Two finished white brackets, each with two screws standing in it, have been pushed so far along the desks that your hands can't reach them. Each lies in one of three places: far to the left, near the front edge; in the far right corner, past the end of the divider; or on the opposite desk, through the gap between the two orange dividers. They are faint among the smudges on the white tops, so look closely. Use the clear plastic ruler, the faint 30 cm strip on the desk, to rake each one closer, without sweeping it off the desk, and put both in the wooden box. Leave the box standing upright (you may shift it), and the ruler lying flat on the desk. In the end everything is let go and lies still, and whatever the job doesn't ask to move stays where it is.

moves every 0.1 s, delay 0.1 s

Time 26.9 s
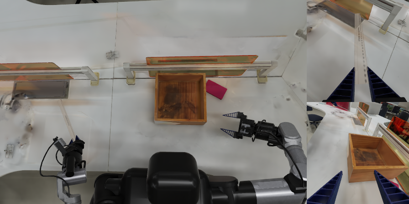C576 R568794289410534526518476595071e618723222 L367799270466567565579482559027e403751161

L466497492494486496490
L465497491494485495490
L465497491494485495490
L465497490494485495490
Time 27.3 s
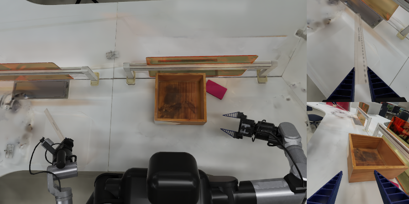C576 R568794289410534526518476595071e618723222 L353798266458576550563484576027e394750169

L466497490494485494490
L466497490494485494490
L466496490494485495490
L466496489495485495490
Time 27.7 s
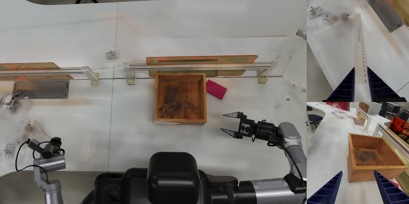C576 R568794289410534526518476595071e618723222 L339797262455583533544488589027e385746178

L466496489495485494490
L466496489495485494490
L467496489495485494490
L471497489495486494490
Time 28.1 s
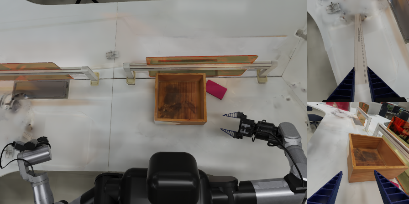C576 R568794289410534526518476595071e618723222 L326795258457589517523493597027e379742187

L481498493497491496490
L488499495498494497490
L490500495498495497490
L489499496498495498490
